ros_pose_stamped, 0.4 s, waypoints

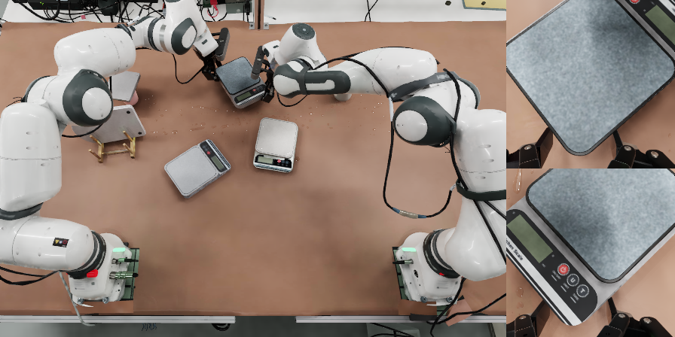R 619 -16 30, 7 29 -95, 98 -21 1, 65. L 701 171 45, -3 -26 -96, -98 18 -1, 65. Camera -90 33 1036, 36 0 -93, 0 -100 0
right_pose: {position: {x: 0.6190, y: -0.0160, z: 0.0301}, orientation: {x: -0.768, y: -0.622, z: -0.122, w: 0.092}}
right_gripper: {position: 0.0651}
left_pose: {position: {x: 0.7007, y: 0.1713, z: 0.0453}, orientation: {x: 0.635, y: -0.761, z: 0.090, w: 0.097}}
left_gripper: {position: 0.0649}

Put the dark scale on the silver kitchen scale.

right_pose: {position: {x: 0.6109, y: 0.0011, z: 0.0685}, orientation: {x: -0.752, y: -0.633, z: -0.147, w: 0.109}}
right_gripper: {position: 0.0647}
left_pose: {position: {x: 0.6679, y: 0.1366, z: 0.0643}, orientation: {x: 0.638, y: -0.755, z: 0.097, w: 0.121}}
left_gripper: {position: 0.0650}
